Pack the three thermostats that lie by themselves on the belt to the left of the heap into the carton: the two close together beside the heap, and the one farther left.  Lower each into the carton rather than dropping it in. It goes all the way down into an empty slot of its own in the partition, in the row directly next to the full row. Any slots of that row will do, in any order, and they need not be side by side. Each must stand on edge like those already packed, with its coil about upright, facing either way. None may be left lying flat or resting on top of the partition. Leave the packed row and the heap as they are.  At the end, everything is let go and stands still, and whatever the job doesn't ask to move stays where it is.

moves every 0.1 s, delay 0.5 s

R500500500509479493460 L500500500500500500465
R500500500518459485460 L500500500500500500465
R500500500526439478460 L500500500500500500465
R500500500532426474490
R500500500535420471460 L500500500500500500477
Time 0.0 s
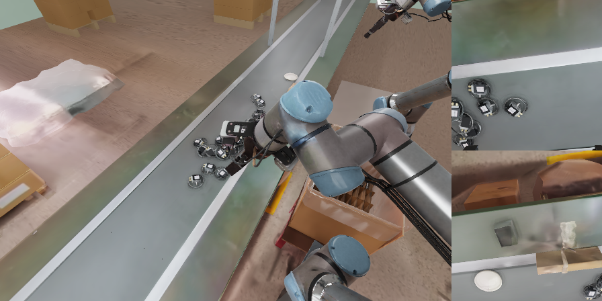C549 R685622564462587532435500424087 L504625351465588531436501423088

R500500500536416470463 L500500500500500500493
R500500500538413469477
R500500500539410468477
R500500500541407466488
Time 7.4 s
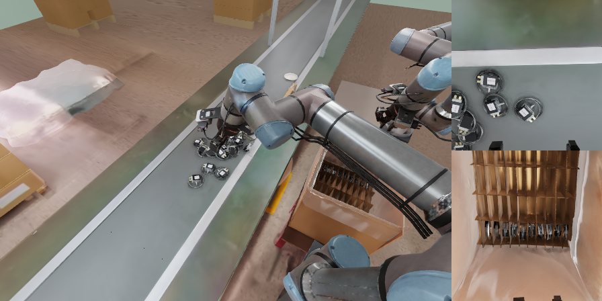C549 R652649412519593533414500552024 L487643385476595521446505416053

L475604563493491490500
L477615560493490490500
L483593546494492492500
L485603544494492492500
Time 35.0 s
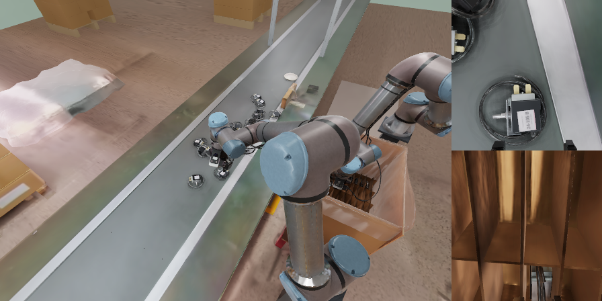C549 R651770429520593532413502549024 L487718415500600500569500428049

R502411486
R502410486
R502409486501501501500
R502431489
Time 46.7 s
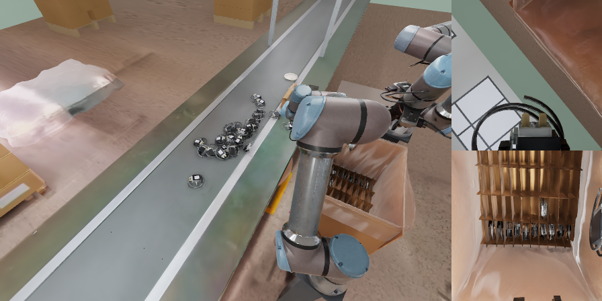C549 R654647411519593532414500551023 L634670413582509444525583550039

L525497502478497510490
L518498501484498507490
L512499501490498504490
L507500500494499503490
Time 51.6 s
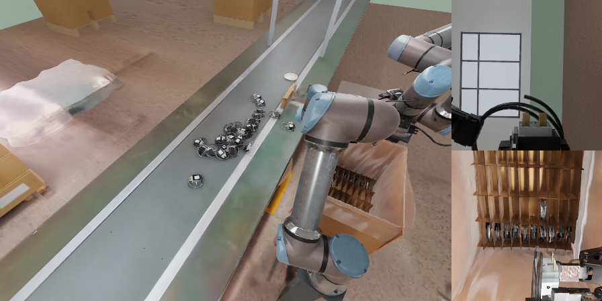C549 R653655412520593532414500551005 L652667415586500449500600500039

hold
hold
hold
hold
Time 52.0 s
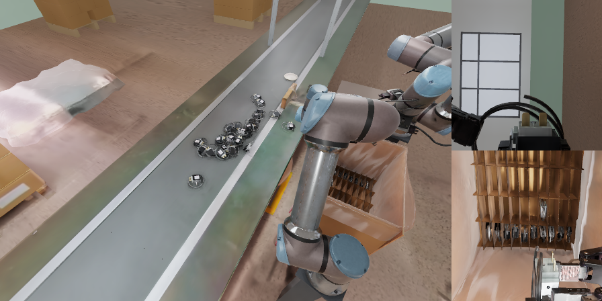C549 R653655412520593532414500551005 L652667415586500450500600500053

L497501500
L489503501504501499500
L477507502509502498500
L460512503515503496500
L444519504522505495500
L427527504528506494500
L411536505534507495500
L395546506539509497500
L381556507544510500500
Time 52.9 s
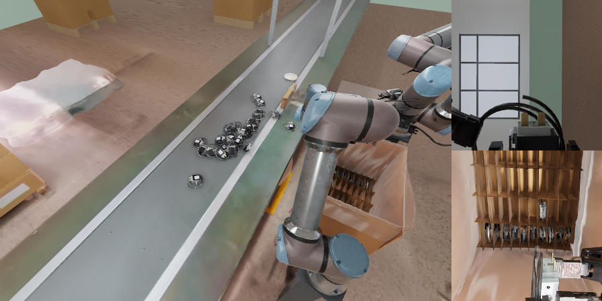C549 R652655412520593532414500551005 L649667415586501449501600505053

L404546505535507501500
L394553506537508504500
L382559508539508508500
L404549507531506507500
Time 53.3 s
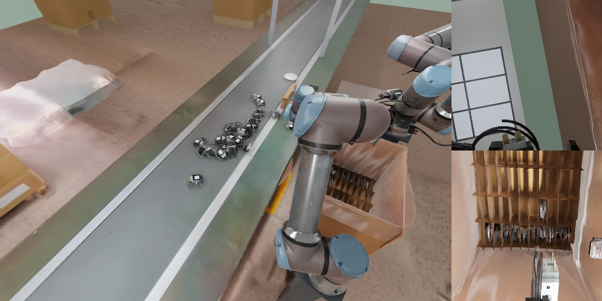C549 R653655412520593532414500551005 L631674416583510445507596528053

L386556509535507511500
L370561510537507516500
L393549508530506514500
L373553509533506519500
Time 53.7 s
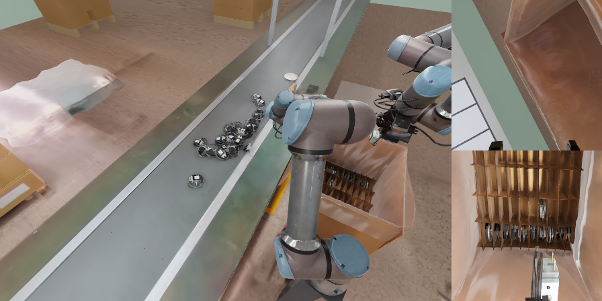C549 R653655412520593532414500551005 L606686418579529446509582557053

L405539506524504514500
L383543506527504519500
L362544504528504525500
L385535503523503521500
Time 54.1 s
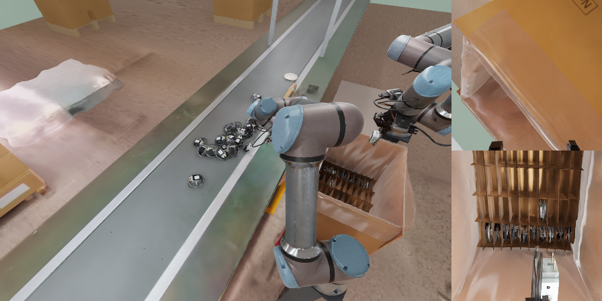C549 R653655412520593532414500551005 L578699420572552454506562578053

L366533499524503526500
L400523498517502520500
L382521494518501524500
L368518488518500528500
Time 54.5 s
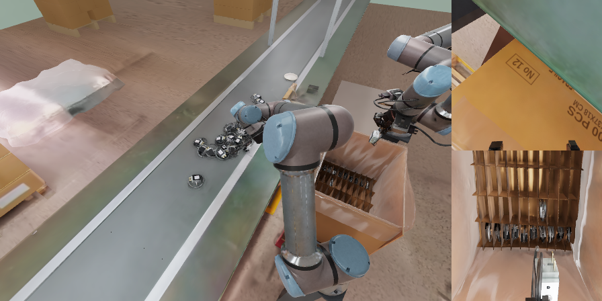C549 R653655412520593532414500551005 L552709422562571465502543590053

L391513489514499523500
L381509483514499526500
L380504478512498526500
L379500473511497527500
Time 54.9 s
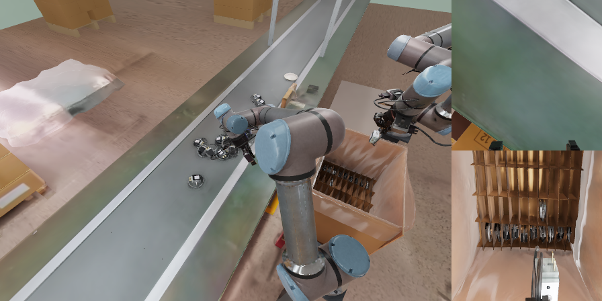C549 R653655412520593532414500551005 L523717422546586479497525597053

L386497470509496526500
L403495471507496523500
L428495476505497517500
L453496483503498511500
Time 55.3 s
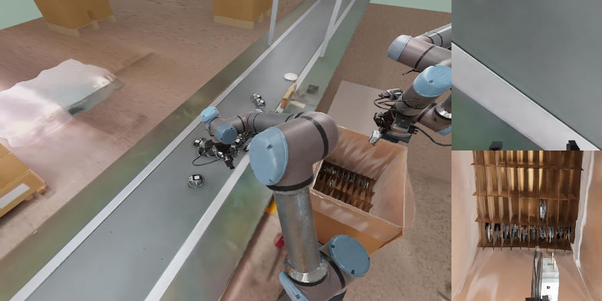C549 R653655412520593532414500551005 L495720420526596491493511599053

L473498489502499507500
L486500493501499503500
L493501496
L496501497
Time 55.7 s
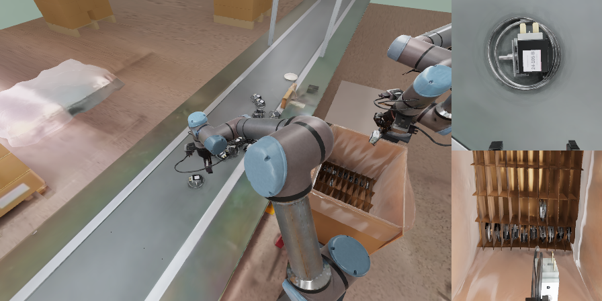C549 R653655412520593532414500551005 L469719413506600499489502599053

L498501497
L499501498
L499501498
hold
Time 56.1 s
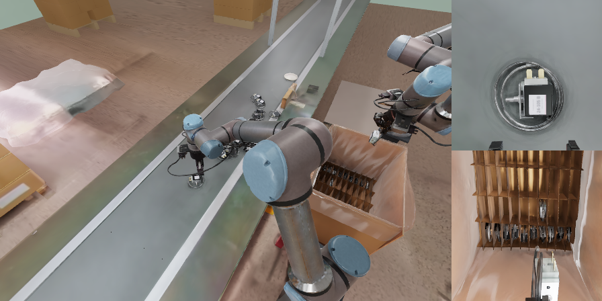C549 R653655412520593532414500551005 L463718411501600501488500599053

hold
hold
hold
hold
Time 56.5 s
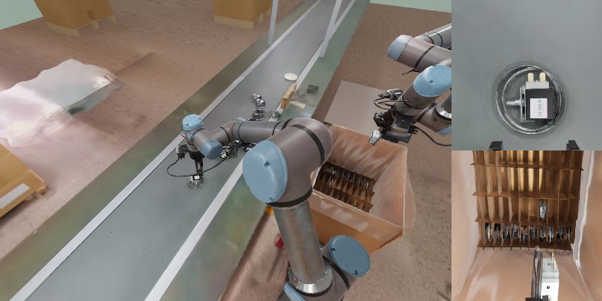C549 R653655412520593532414500551005 L462718411500600501487499599053

R498504500
R492518499
R484539500
R475566501
R468592504
R466614509501499500495
R467633515
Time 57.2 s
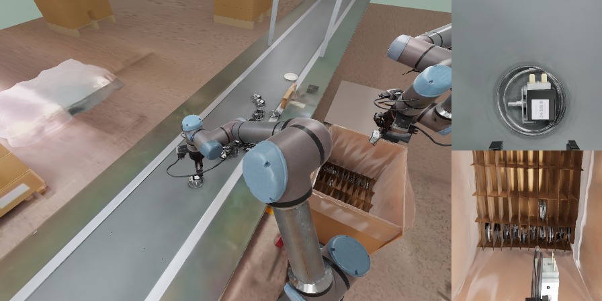C549 R652655412519593532414500551005 L462718410500600501487500599053

R477607514
R482614519
R490620525501499501495
R497630531
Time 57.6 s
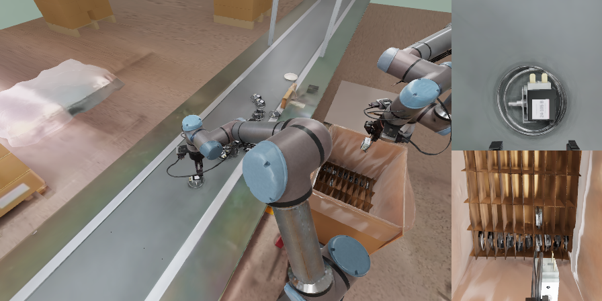C549 R646671412519593532414500551005 L462718410501600500487500599053

R501604527
R508603531
R515598533
R520597535501499500495
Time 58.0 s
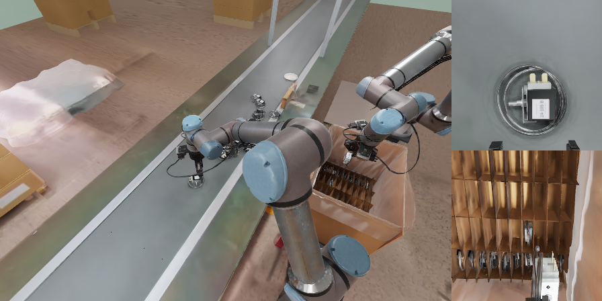C549 R640699415519593533414499551005 L462718410501600500487500599053

R524590535
R524575532
R521556525
R515536517
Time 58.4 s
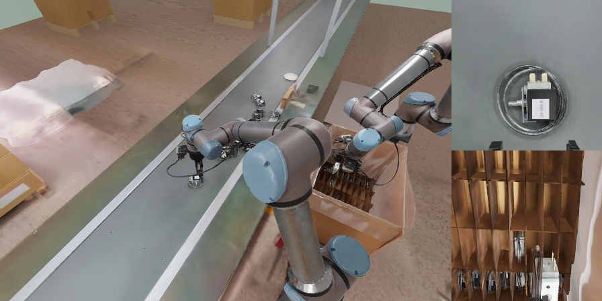C549 R640726422517593533413498550005 L462718410501600500487500599053

R510521511
R506511506
R504506504
R503504502
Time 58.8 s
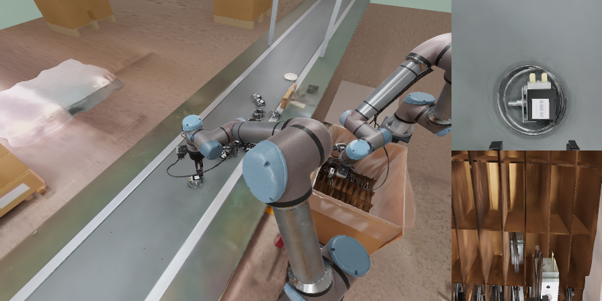C549 R644746429517593534413498550005 L462718410501600500487500599053

R502503502
R502502502
R501501501
hold
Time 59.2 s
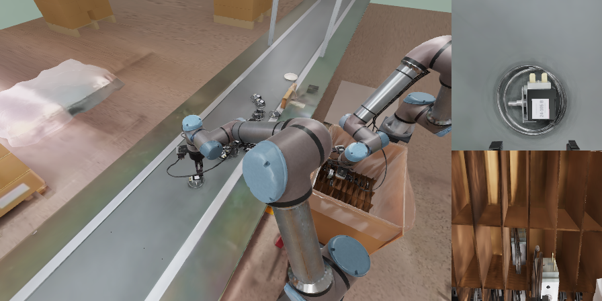C549 R646751432517593534413498549005 L462718410501600500487500599053

hold
hold
hold
R500504500
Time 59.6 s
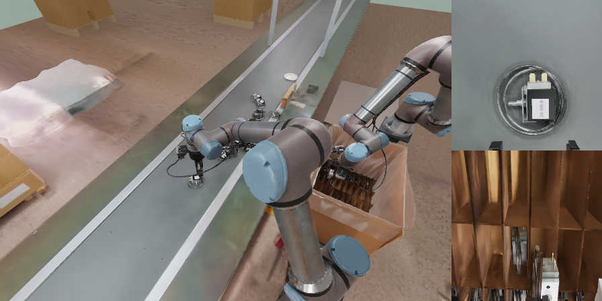C549 R647751432517593534413498549005 L462718410501600500487500599053

R499508500
R499510500
R499512500
R499513500
R499512500
R499511500
R499510500
